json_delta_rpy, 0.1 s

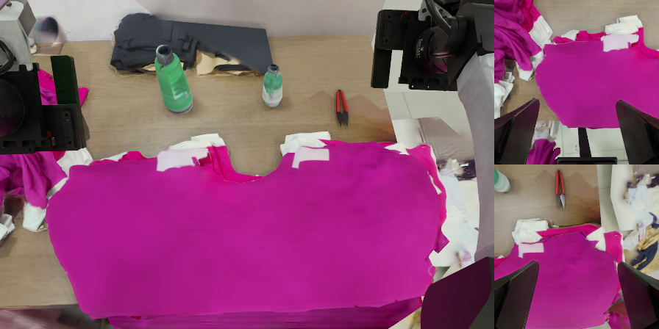R 427 -261 267, 69 -8 -72, -10 -99 1, 86. L 313 237 314, 69 -1 -72, 0 -100 1, 86. Camera 1 -10 726, 52 -1 -85, -3 -100 -1

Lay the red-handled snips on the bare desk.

{"done": true}
